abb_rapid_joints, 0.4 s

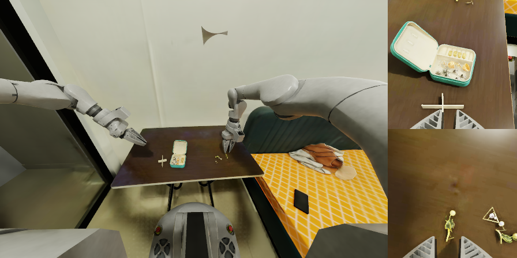R joints 31 -9 -145 -34 -52 72 -14, 452 -230 50, 0 0 -100, -26 96 0, 22. L joints -66 70 157 -85 -57 -2 -65, 363 293 193, 11 -60 -79, -98 -17 0, 10. Base. Camera -119 22 580, 85 -2 -52, -2 -100 1
T_ROB_R: MoveAbsJ [30.5,-9.0,-145.5,-33.6,-52.2,72.4,-13.9], vmax, fine, tool0;
T_ROB_R: g_MoveTo 21.6;
T_ROB_L: MoveAbsJ [-66.2,69.6,157.0,-85.4,-57.3,-2.4,-65.3], vmax, fine, tool0;
T_ROB_L: g_MoveTo 10.3;
Set_base [0.0,0.0,0.0];

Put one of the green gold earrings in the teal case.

T_ROB_R: MoveAbsJ [29.9,-8.8,-145.7,-32.9,-52.9,72.3,-14.7], vmax, fine, tool0;
T_ROB_R: g_MoveTo 21.7;
T_ROB_L: g_MoveTo 10.6;
Set_base [0.0,-0.1,0.0];
